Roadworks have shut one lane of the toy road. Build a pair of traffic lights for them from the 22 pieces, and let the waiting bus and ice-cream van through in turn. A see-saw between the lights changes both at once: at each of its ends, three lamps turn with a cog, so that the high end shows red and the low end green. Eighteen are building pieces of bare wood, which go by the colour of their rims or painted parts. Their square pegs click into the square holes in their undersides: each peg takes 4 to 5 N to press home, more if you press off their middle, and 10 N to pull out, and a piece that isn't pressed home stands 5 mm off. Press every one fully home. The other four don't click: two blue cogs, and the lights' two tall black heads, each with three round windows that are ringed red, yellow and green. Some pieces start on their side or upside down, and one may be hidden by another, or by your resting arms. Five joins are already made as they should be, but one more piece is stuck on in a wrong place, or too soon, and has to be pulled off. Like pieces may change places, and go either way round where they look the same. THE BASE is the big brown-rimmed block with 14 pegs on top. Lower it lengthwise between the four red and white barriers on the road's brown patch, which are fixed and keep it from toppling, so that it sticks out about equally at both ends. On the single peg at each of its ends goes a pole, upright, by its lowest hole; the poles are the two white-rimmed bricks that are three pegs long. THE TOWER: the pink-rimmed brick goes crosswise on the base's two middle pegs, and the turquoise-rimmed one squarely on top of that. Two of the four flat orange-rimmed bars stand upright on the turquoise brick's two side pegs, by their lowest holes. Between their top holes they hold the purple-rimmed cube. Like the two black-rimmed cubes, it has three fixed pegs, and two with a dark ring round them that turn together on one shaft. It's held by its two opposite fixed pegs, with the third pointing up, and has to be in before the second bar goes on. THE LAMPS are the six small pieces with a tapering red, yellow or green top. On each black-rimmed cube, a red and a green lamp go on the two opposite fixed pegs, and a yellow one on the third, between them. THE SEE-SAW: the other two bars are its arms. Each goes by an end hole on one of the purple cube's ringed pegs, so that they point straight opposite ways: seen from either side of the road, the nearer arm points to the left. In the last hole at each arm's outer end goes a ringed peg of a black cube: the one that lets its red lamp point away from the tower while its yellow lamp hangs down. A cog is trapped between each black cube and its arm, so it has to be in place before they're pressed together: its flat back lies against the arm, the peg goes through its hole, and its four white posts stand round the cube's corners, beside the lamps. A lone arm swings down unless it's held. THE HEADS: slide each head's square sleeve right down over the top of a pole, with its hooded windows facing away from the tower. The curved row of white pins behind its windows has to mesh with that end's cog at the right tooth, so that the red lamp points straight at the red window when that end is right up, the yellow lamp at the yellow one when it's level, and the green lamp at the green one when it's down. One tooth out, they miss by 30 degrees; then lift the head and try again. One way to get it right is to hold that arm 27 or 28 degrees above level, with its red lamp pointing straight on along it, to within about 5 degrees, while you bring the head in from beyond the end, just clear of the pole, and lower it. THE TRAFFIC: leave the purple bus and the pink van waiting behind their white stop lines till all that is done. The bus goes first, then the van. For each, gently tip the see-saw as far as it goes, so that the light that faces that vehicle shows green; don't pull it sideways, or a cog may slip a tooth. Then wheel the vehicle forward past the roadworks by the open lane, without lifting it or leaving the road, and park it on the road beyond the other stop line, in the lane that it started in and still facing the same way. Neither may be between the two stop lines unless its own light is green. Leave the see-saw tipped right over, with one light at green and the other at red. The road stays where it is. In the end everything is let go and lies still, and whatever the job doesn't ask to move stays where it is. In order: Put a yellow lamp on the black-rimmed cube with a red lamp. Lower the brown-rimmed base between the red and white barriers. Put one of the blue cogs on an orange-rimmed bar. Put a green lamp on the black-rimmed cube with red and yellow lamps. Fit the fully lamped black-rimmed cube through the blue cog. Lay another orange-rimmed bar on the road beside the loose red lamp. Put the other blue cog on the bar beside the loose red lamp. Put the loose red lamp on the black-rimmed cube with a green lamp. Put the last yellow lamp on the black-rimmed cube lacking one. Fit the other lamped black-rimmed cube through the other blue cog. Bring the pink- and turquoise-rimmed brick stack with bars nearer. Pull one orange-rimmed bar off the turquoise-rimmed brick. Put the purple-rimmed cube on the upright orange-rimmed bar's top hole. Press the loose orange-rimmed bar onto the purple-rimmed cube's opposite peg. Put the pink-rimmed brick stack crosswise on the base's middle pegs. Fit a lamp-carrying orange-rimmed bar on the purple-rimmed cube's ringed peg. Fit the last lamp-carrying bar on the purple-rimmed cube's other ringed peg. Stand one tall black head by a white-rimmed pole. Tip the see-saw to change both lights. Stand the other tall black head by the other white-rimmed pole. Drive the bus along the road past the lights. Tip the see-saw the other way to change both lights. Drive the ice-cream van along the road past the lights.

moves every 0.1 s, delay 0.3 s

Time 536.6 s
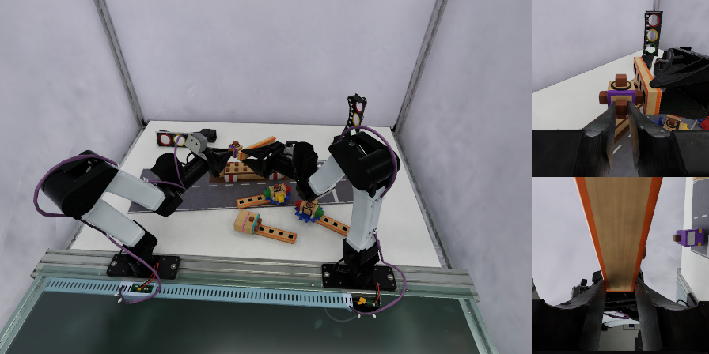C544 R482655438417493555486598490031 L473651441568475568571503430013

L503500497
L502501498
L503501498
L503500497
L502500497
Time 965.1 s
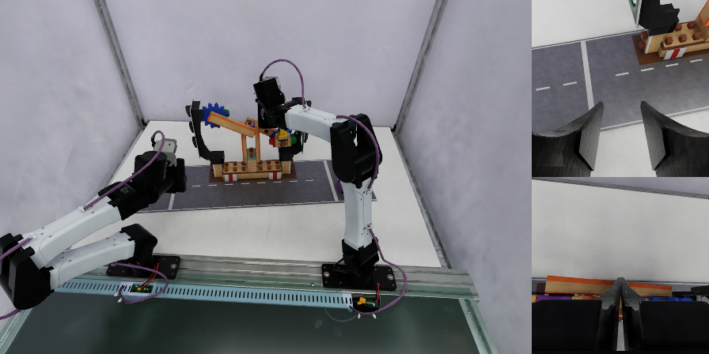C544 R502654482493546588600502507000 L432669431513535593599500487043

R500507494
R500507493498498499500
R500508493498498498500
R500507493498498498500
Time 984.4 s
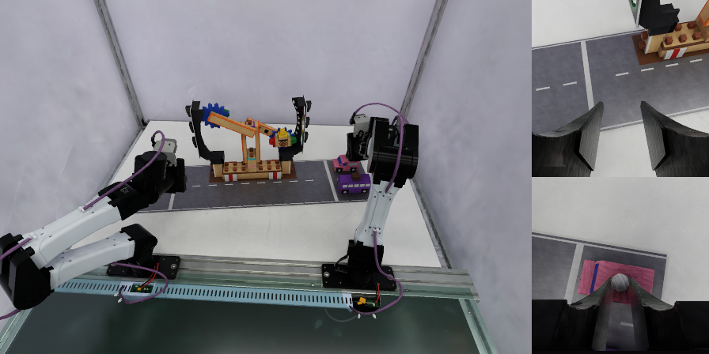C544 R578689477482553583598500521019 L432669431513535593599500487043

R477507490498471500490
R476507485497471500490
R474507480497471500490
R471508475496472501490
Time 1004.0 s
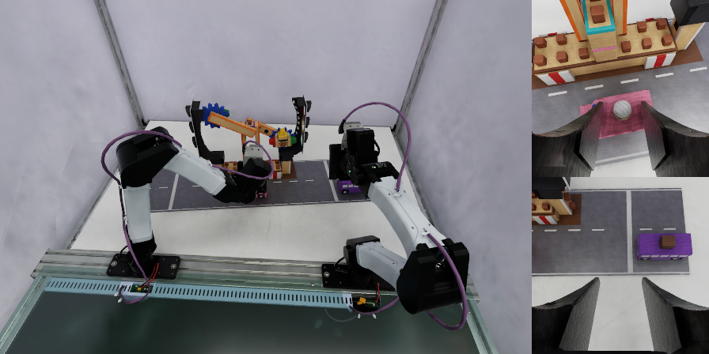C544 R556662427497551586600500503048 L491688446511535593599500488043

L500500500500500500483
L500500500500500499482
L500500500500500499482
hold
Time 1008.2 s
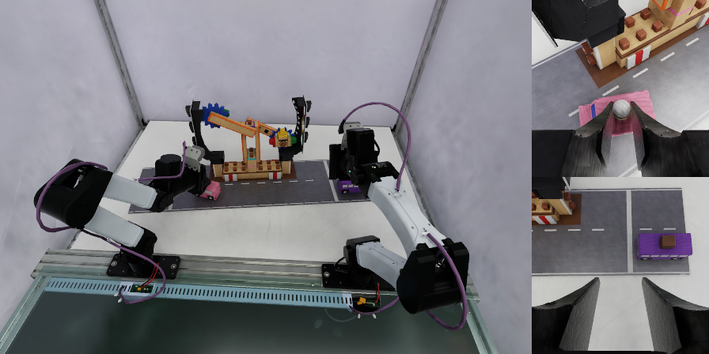C544 R556662427497551586600500503048 L450688447547533582587499450019

L495504498498513501490
L494504500498513502490
L493505502497513502490
L491504505497513502490
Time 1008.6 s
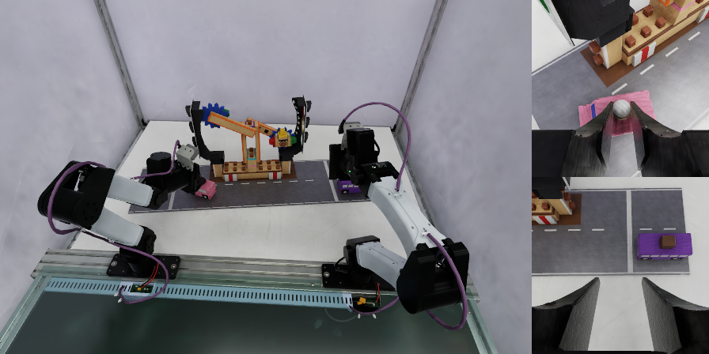C544 R556662427497551586600500503048 L446688448553533578583499444019

L488504507497512502490
L485505509497511502490
L483504510497510502490
L481504512497509502490
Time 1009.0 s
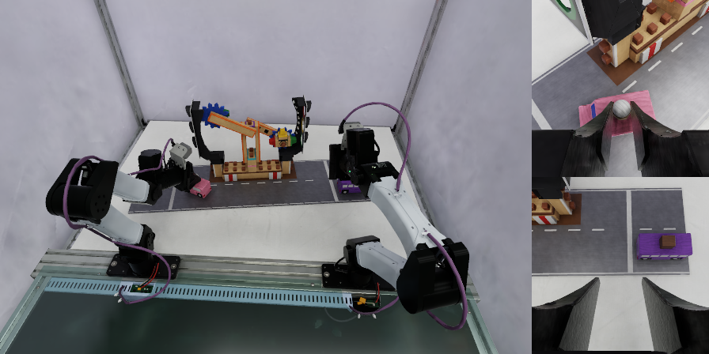C544 R556662427497551586600500503048 L441688450558532574579500438019

L480504513497508502490
L479504513497506501490
L478504514497504501490
L477504514497501501490
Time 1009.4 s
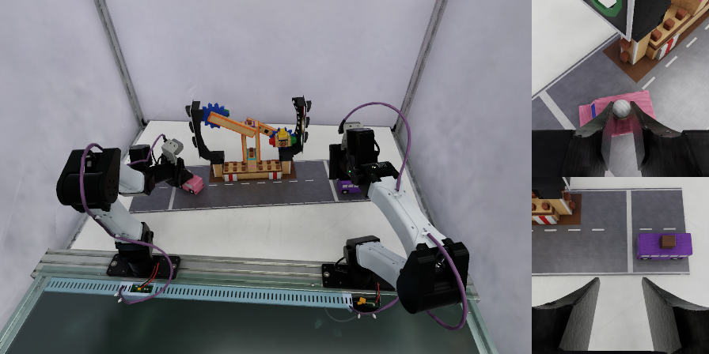C544 R556662427497551586600500503048 L434688455562533572576500435019

L476504515497499501490
L475504516497495501490
L473504516497493501490
L472504516497488501490
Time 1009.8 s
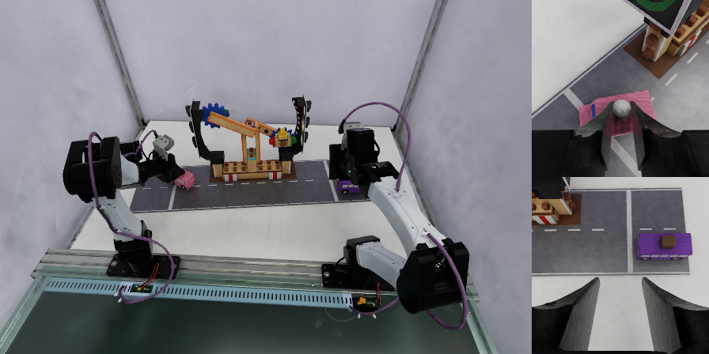C544 R556662427497551586600500503048 L427688460562533571575500434019

L469504517497484501490
L468504517497480500490
L468504516497478500490
L474504513497481500490
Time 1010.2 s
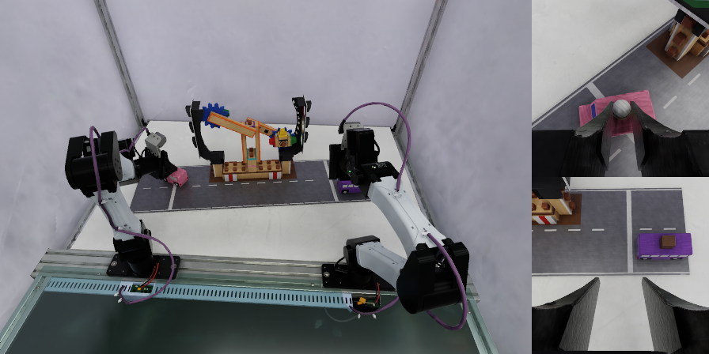C544 R556662427497551586600500503048 L418688465556533576580500440019

L477504510497481500490
L479504508497482499490
L482505506498483499490
L484504504498485499490
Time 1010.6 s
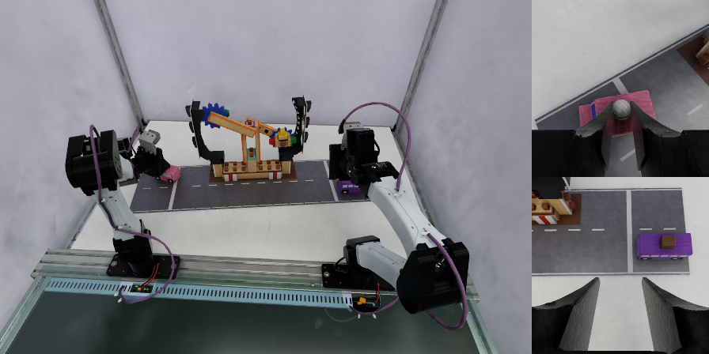C544 R556662427497551586600500503048 L410688469542533584589501455019

L486504503498486499490
L487504502498487499490
L490504501498489500490
L491504501498490500490
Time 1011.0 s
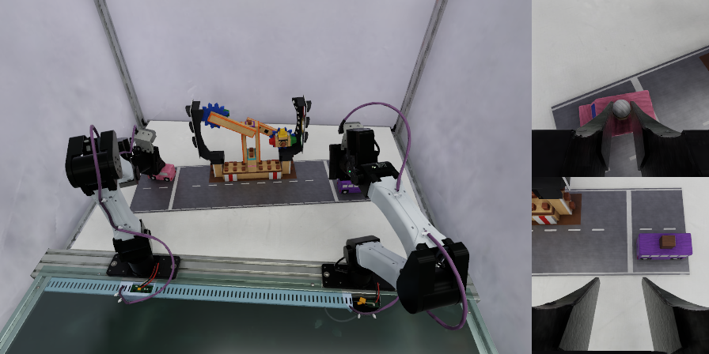C544 R556662427497551586600500503048 L405688471530533589595501468019

L491505500498490500490
L495505499498493499490
L498505499497495499490
L501504499497497499490
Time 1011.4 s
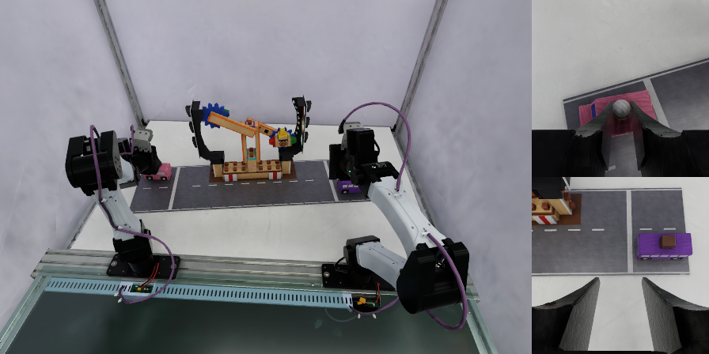C544 R556662427497551586600500503048 L401687471521533592597501478019

L502505499497498499490
L502505499497499500490
L502505499
L503504499
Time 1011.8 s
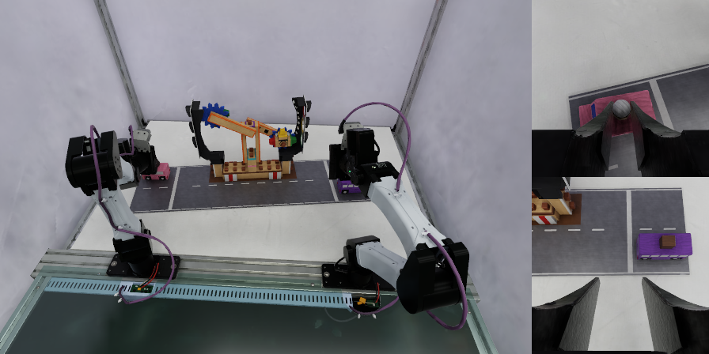C544 R556662427497551586600500503048 L400688472517533593598501482019

L503504499
L503505499
L503505499
L503505499
L503505499
L503505499
L503505498
L503504498
L502504498
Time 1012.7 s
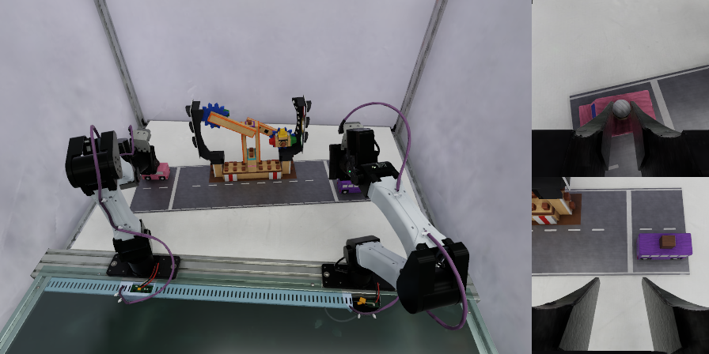C544 R556662427497551586600500503048 L399688472516533593598501483019

L502504498
L502504498
L501502499499500499490
L500500500500500500490
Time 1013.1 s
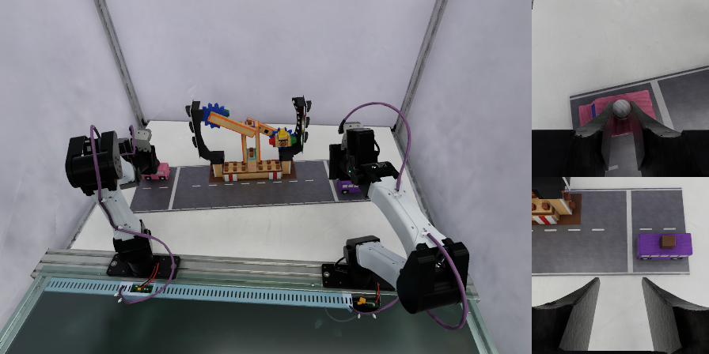C544 R556662427497551586600500503048 L400687472515533593599501483019

L500500500500500500526
L500500500500500500526
L500500500500500500524
L500496502
L501496502
L501496502
L501496502
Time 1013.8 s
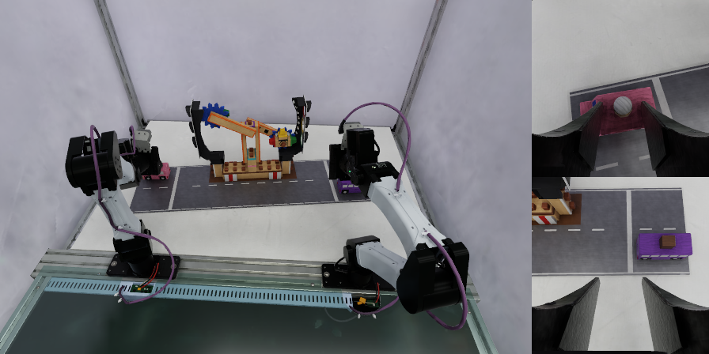C544 R556662427497551586600500503048 L399689471514535593599501484043

L500492500
L500488498503501500500
L499480494503501500500
L498471491504501500500
L499464487504502500505
L498463485503502500505
L500465481
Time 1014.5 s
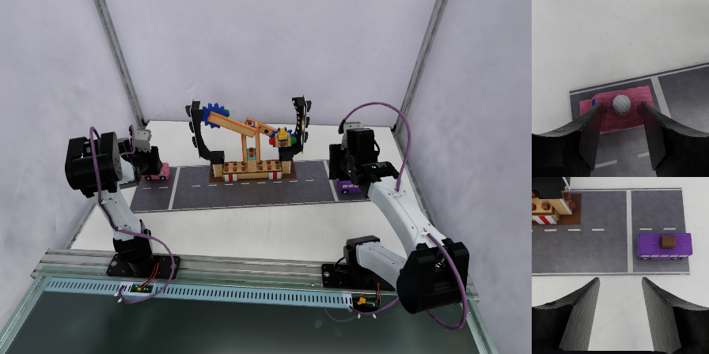C544 R556662427497551586600500503048 L399687470514535593599501484043

L502465478
L505460472
L506455467
L509454462
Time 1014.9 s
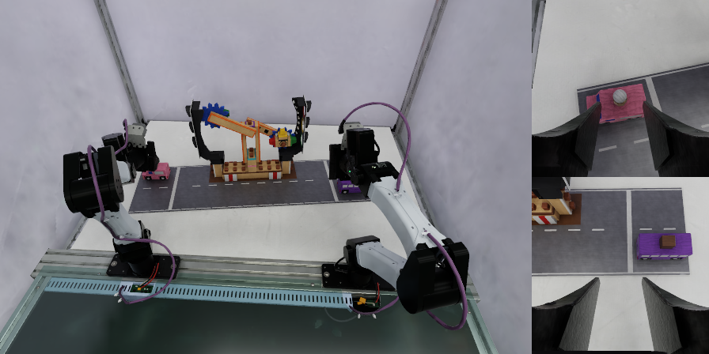C544 R556662427497551586600500503048 L399678465514533593599501485047

L512456458
L510470467
L507482477
L504490488498502498500
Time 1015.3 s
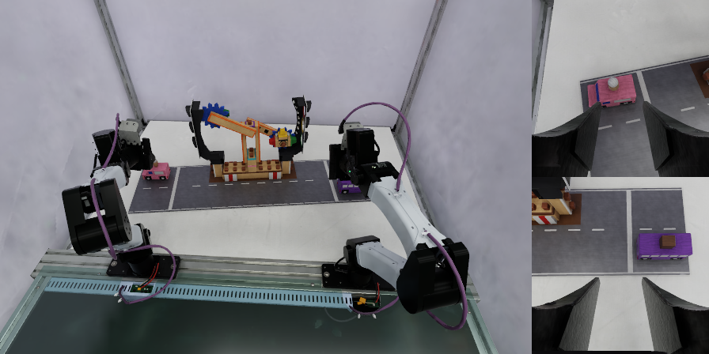C544 R556662427497551586600500503048 L401668456514532594599502485047

L503491492
L503485494
L501481497504502501500
L500479500505501501500
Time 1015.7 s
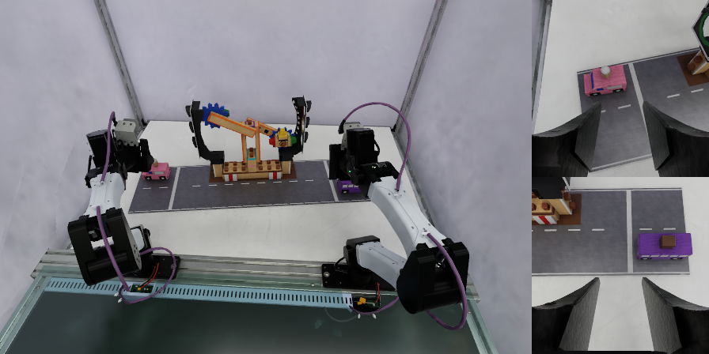C544 R556662427497551586600500503048 L403662447514533593599501484047

L499479502505501501500
L499479503506501501500
L498479504506501502500
L498478504506501502500
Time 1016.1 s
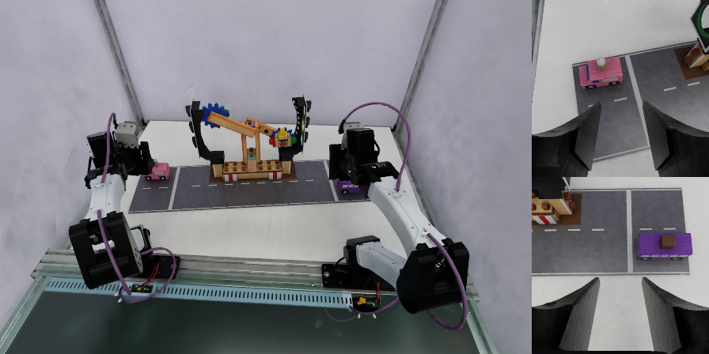C544 R556662427497551586600500503048 L404664444515536592599499484047

L498479504506501502500
L498479504506501502500
L498478505506501502500
L498478505506501502500
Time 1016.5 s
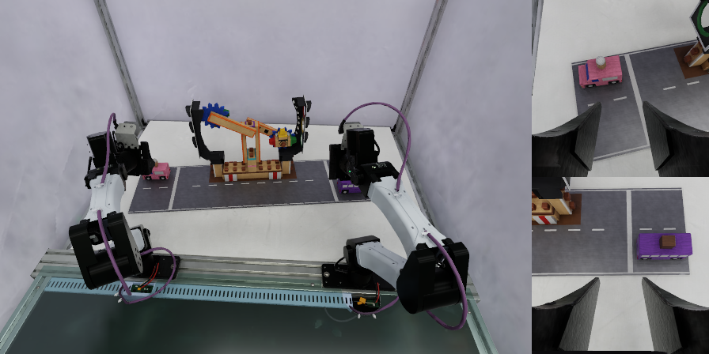C544 R556662427497551586600500503048 L404664444515537592599499484047

L498478505506501502500
L498479505506501502500
L498479505506501502500
L498481504506501502500
L499485503505501501500
L499486503505501501500
L499486503505501501500
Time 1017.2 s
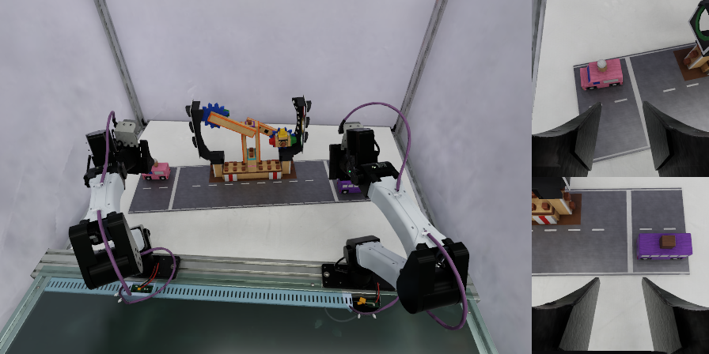C544 R556662427497551586600500503048 L404662444515536592599499484047

L499486503505501501500
L499486503505501501500
L499486503505501501500
L499487503505501501500
L499488503504501501500
L499491503503501501500
L500495502
L500497502
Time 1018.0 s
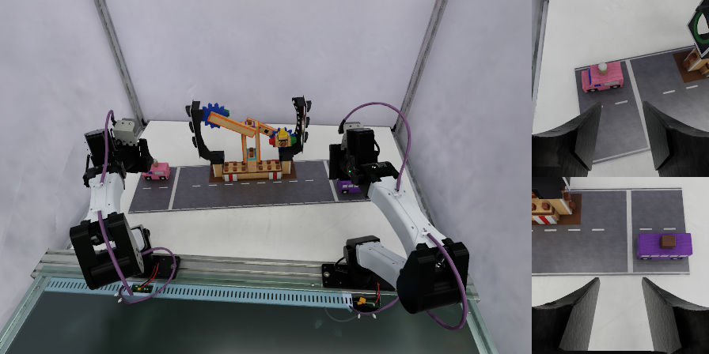C544 R556662427497551586600500503048 L404661445515534593599500484048

L499498502
L500497502
L500498501
L499498501
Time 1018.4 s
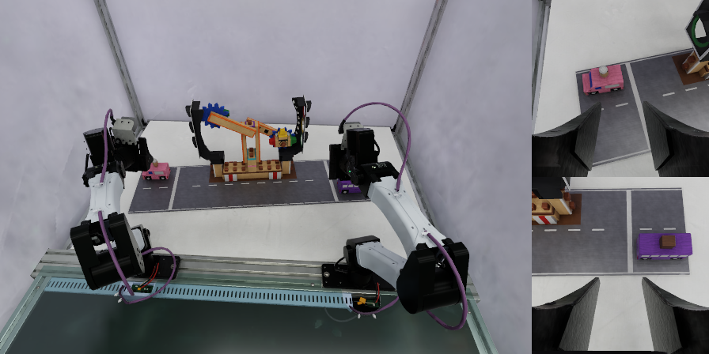C544 R556662427497551586600500503048 L404659445516533593599500483048

L499498501
L499498501
L499498502
L500498501
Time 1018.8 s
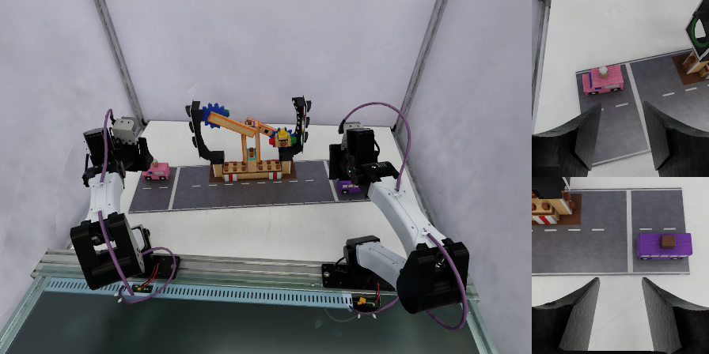C544 R556662427497551586600500503048 L404659445516533593599500483048

L499498501
L499498501
L500498501
L500498501
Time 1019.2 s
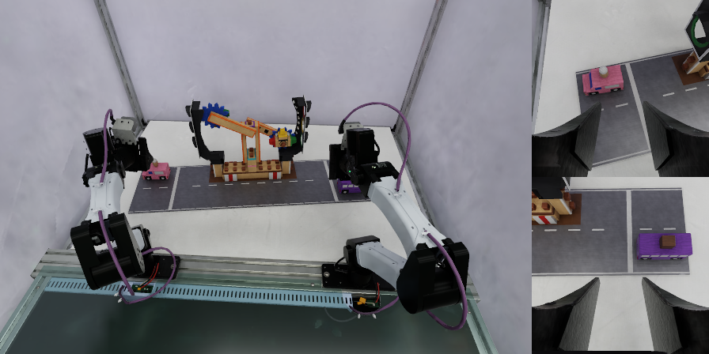C544 R556662427497551586600500503048 L404659445516532593599500483048

done
